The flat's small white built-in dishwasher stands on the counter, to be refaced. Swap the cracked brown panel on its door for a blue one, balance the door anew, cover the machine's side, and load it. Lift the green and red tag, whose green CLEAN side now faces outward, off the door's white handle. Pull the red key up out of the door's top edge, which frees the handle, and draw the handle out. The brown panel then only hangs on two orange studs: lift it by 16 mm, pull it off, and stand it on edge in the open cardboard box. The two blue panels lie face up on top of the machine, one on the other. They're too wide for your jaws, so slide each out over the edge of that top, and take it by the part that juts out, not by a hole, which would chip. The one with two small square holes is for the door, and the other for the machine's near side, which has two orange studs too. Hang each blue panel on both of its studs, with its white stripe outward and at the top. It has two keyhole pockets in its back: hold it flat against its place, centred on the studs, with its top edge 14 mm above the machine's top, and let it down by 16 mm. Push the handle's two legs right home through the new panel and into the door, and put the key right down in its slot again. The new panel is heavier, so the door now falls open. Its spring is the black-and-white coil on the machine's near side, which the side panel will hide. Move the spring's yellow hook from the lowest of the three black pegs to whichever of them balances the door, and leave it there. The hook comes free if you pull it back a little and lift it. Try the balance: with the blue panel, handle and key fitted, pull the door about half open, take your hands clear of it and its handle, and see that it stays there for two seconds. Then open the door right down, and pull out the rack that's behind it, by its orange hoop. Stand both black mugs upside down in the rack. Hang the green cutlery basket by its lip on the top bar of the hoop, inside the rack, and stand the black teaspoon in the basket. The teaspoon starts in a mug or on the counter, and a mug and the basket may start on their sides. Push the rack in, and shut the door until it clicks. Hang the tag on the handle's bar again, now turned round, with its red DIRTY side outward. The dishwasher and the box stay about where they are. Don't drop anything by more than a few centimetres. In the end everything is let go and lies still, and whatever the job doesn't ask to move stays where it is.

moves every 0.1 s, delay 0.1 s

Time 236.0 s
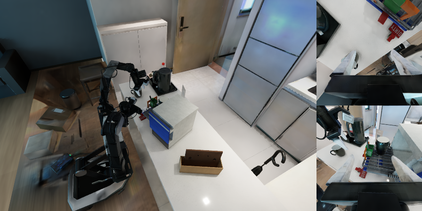C545 R468701458557517580581500442101 L461717514528596497471506404101

L491511529496497502500
L488514538496495503500
L492509527498496502500
L492509526498497501500
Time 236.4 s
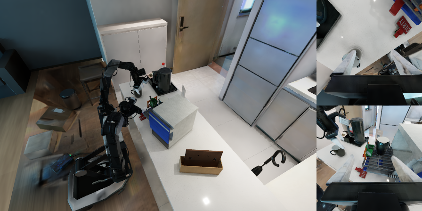C545 R468701458557517580581500442101 L458721524525597495475501403101

L490511529498497500500
L486514538498495500500
L490510526498496500500
L489509525499496500500
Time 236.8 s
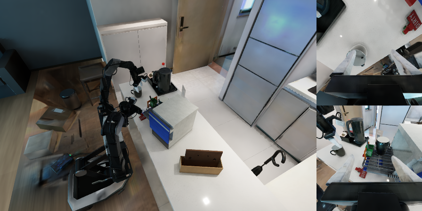C545 R468701458557517580581500442101 L454725535525597493477499403101

L487511528
L483513533500496500500
L487510524500496500500
L488509518
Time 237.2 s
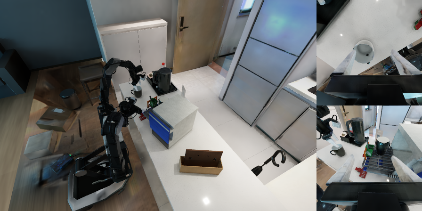C545 R468701458557517580581500442101 L450728545526596494480499402101

L488508516500499500500
L488508516
L490506513501498501500
L492505510
